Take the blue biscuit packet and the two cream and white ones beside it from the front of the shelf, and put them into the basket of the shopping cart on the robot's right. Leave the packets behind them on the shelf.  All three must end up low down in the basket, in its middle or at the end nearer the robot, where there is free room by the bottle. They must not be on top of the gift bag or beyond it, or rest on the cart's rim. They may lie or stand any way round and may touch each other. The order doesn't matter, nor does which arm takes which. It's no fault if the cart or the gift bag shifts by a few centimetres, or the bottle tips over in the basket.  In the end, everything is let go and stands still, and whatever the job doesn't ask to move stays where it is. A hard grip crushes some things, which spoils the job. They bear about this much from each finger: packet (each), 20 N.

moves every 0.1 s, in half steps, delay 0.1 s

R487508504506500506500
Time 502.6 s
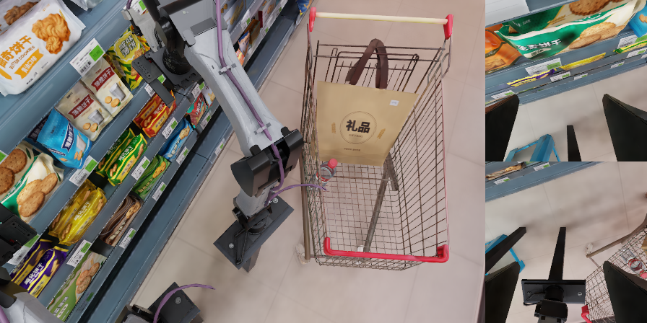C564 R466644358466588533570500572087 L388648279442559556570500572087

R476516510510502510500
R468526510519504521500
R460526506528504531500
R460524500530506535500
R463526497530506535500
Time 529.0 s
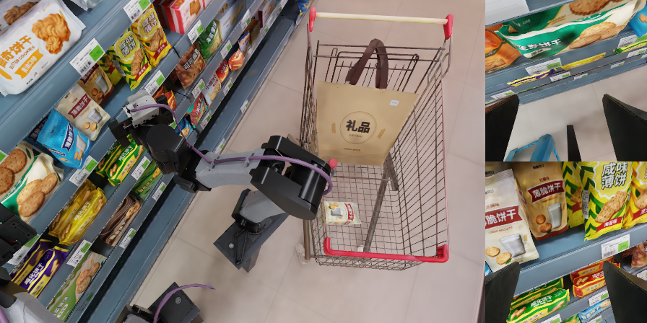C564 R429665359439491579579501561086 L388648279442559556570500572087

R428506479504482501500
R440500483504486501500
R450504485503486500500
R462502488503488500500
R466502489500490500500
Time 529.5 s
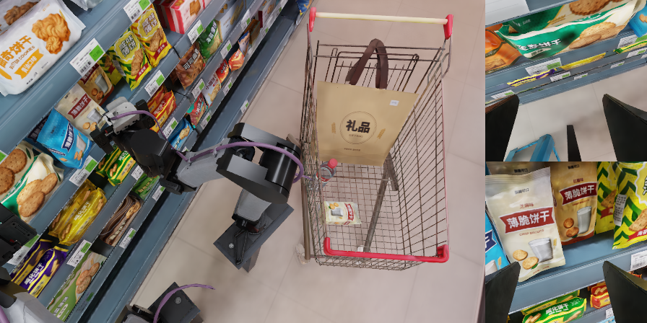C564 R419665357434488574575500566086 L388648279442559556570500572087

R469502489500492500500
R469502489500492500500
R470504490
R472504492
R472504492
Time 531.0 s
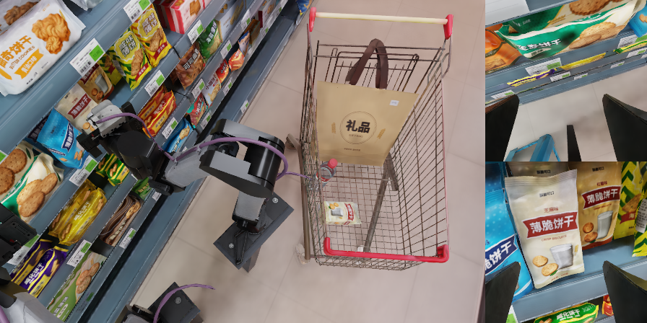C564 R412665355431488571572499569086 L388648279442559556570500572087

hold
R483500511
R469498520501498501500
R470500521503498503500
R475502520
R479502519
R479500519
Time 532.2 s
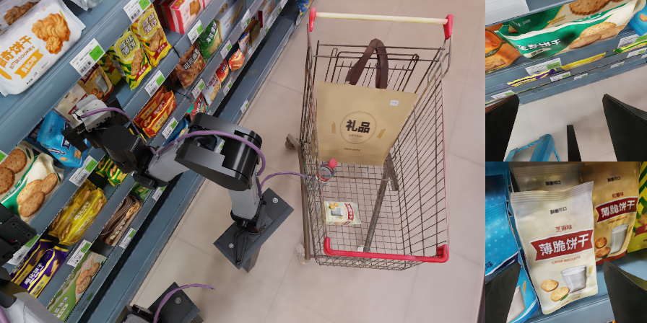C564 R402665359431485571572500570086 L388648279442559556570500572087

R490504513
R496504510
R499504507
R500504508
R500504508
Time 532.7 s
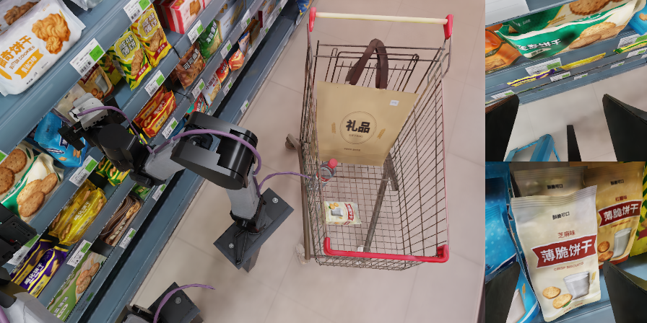C564 R401665359431485571572500570086 L388648279442559556570500572087

R500504506
R500504503
hold
hold
hold
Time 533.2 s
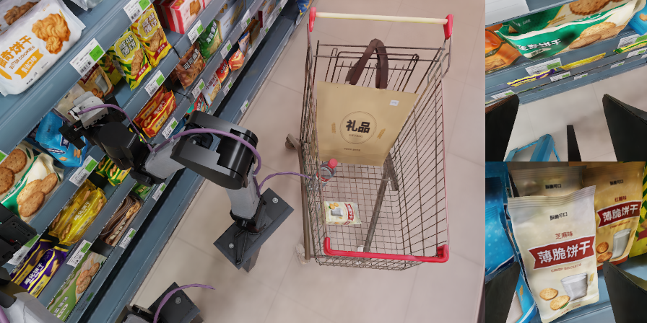C564 R401665360430486570571500570086 L388648279442559556570500572087

hold
R504502513
R507502524
R490500524500486500500
R476500516499470501500
R475500506499472501500
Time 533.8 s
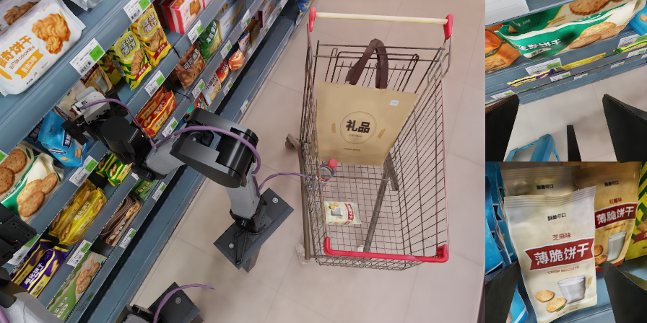C564 R400665365427486567568499573086 L388648279442559556570500572087

R475500500497470503500
R476500499497470503500
R480498500497474503500
R482498496497476503500
R482498496497478503500
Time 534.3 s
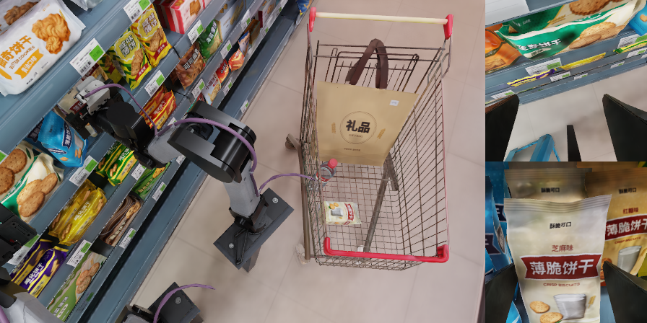C564 R397666367418487555556499583086 L388648279442559556570500572087

R482500502497480503500
R486500500497484503500
R487500499499488501500
R487496499497490503500
R490496499497494503495
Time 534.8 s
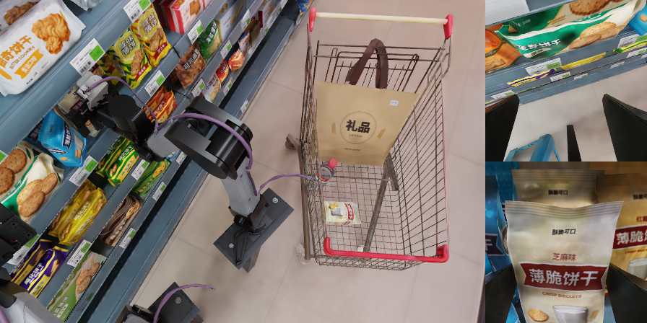C564 R394666368413486547548499588086 L388648279442559556570500572087

R494498500496496501495
R499498499497498500490
R499498499497498503490
R500498497497498503490
R500498497497500503490
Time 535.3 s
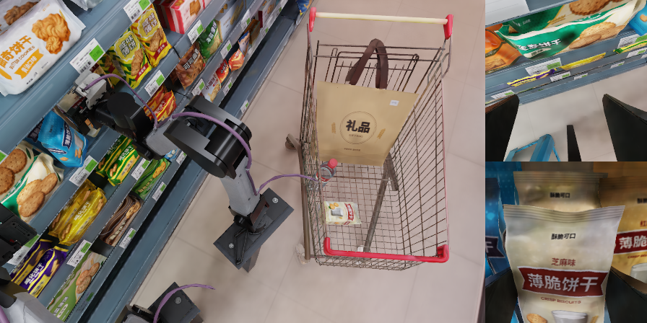C564 R394666368412487546547499588077 L388648279442559556570500572087

R500498497497500503490
R500498497499500501490
R500498497499500501490
R500500497499500501495
R500498497499500501495
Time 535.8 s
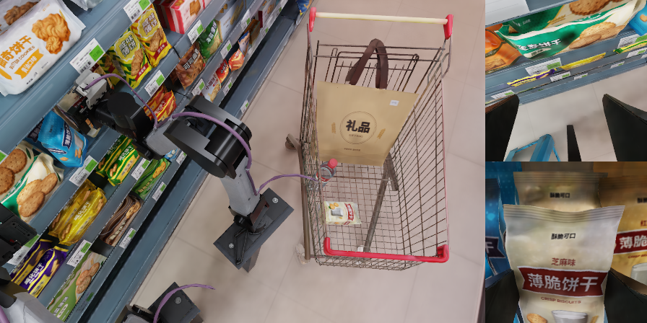C564 R394666368412487546547501588074 L388648279442559556570500572087

R499500499500500500495
R500500500500500500505
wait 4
R508490497
R516478493
R539470480
R565462468
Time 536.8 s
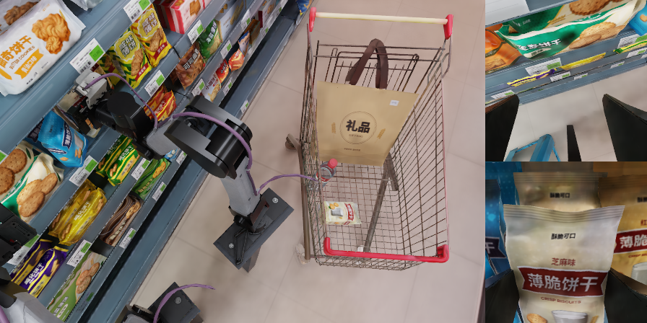C564 R395666367412489546547501589074 L388648279442559556570500572087

R582462463
R587462463504502504500
R589474467
R590482471501508499500
R593488477500514494500
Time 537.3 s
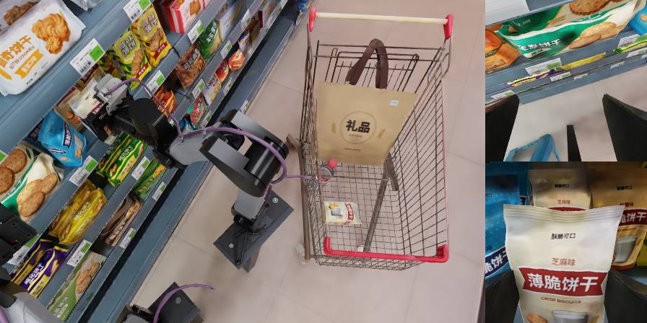C564 R411663359412490547547502588074 L388648279442559556570500572087

R595486481500518494500
R598482495501526496500
R600488506500530494500
R602494513500532492500
R602496519500534492500
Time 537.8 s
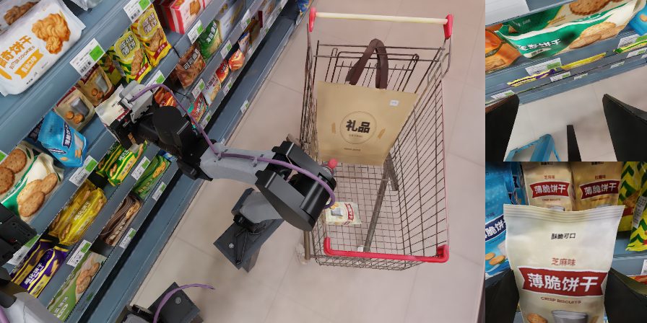C564 R429662355418498557557502582074 L388648279442559556570500572087

R602496522499534493500
R601498523499534493500
R599502525497532492500
R599506525497532492500
R598508523496530490500
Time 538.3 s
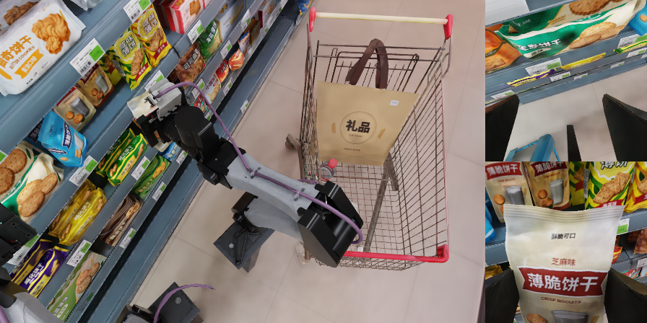C564 R448663359431507572572501569074 L388648279442559556570500572087

R595506523496530493500
R593506522496528493500
R589502521494526494500
R588502516494524494500
R582496514496522496500
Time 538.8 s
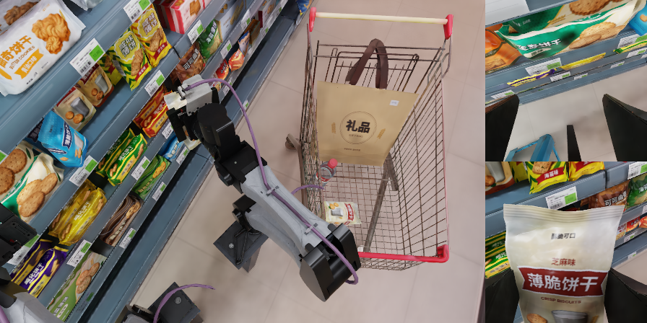C564 R468669364450519584586501551074 L388648279442559556570500572087

R578488512497520497500
R578484509500518497500
R578482509500516497500
R575488507499514496500
R572488504497514494500
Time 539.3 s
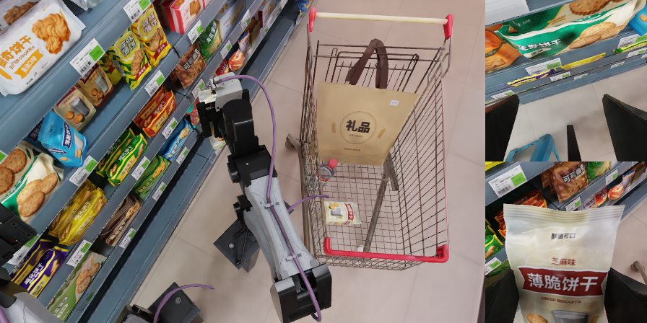C564 R488672367469528591595503532074 L388648279442559556570500572087

R571488500499512493500
R571488500499512493500
R571492497499512493500
R571496494497512492500
R571500494496510493500
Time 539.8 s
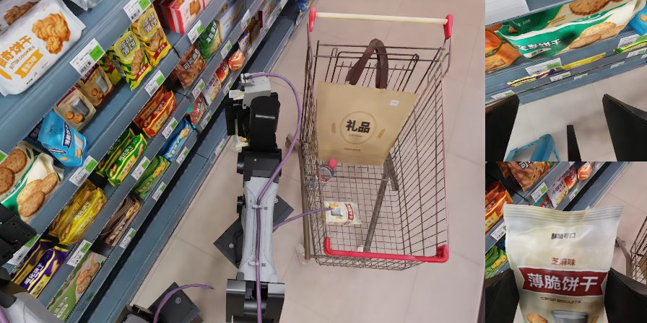C564 R506675367486536592599503514074 L388648279442559556570500572087

R572502492494510492500
R571502491494510492500
R568502488494510492500
R569504487493510493500
R572504487493510493500
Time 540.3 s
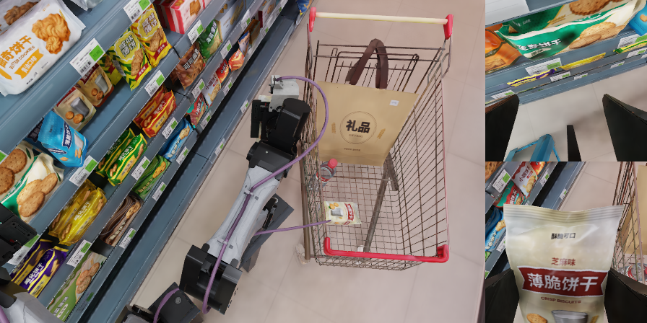C564 R523680364502545589600503496074 L388648279442559556570500572087

R572506487493512493500
R572506487493512493500
R573508485493512493500
R576508485493512493500
R576508488493514493500
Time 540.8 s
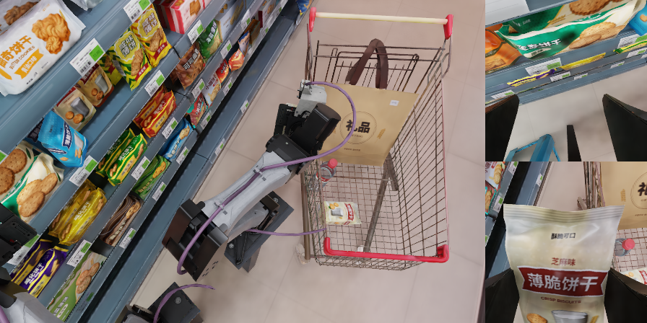C564 R540686360515554583598504479074 L388648279442559556570500572087

R578506490491514492500
R581508490491516492500
R586510487490518493500
R589512484490520493500
R589514484489520494500
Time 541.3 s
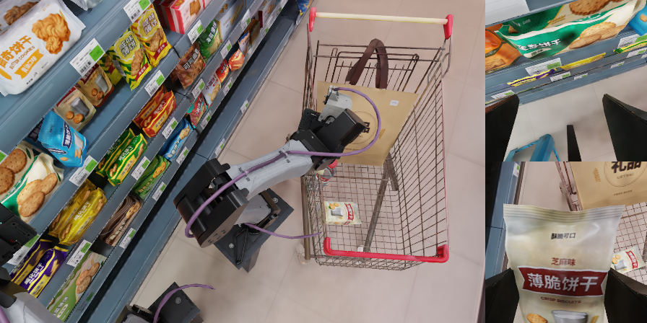C564 R556692358525561575594505465074 L388648279442559556570500572087

R588516485487522496500
R590518485487522496500
R590520485487522496500
R590524485486524497500
R589526487487526499500
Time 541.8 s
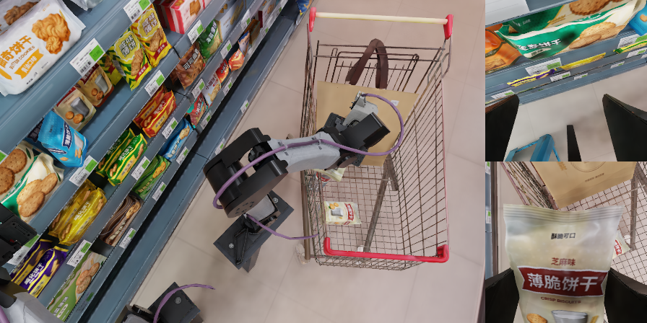C564 R573699356534568565587503451074 L388648279442559556570500572087

R588528485487526501500
R586530484487528501500
R586534487489528503500
R585534488489528503500
R582540491490530504500
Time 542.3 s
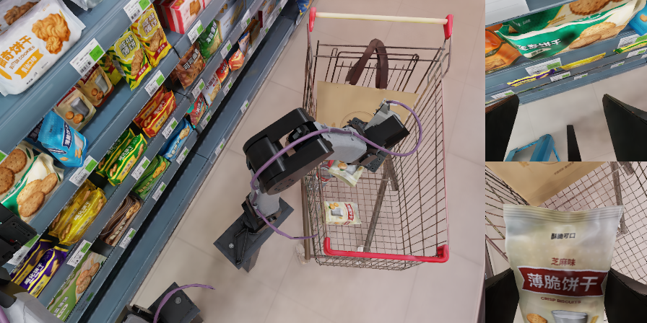C564 R588709354540575552578502437074 L388648279442559556570500572087

R579542491490530504500
R578546490490530504500
R575550492492530506500
R572552492492530506500
R569554495492530506500
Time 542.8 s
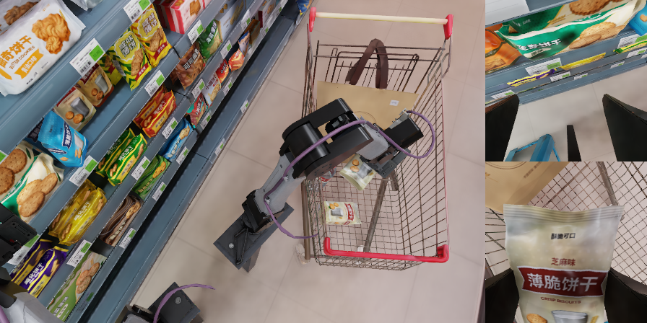C564 R602721355543581540566502425074 L388648279442559556570500572087

R564558498492530506500
R561562498493530507500
R555566498493530507500
R550568501493530507500
R545570503493530510500
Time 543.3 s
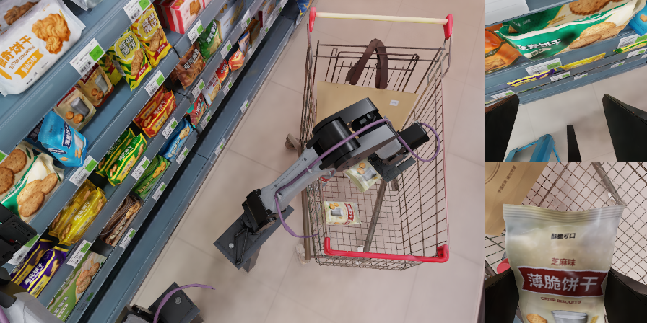C564 R612736356542586529552503414074 L388648279442559556570500572087

R542572505493530510500
R535574507493530510500
R528578505494530511500
R524578507494530511500
R520580508494528511500
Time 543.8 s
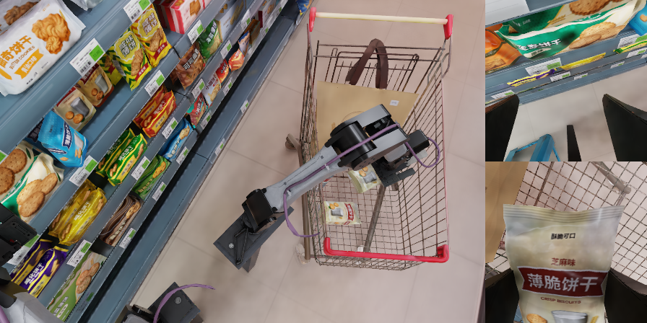C564 R620753357539590519534504406074 L388648279442559556570500572087

R518580510494528511500
R516580510496528513500
R513582510497528509500
R510584510497528506500
R509584508499528504500
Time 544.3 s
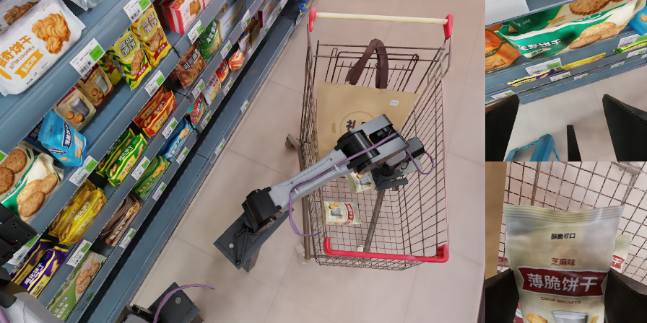C564 R623771359535593511516506402074 L388648279442559556570500572087

R506584508497524503500
R504584507499522501500
R506584506497520500500
R506582506499514499500
R504572504499508499500
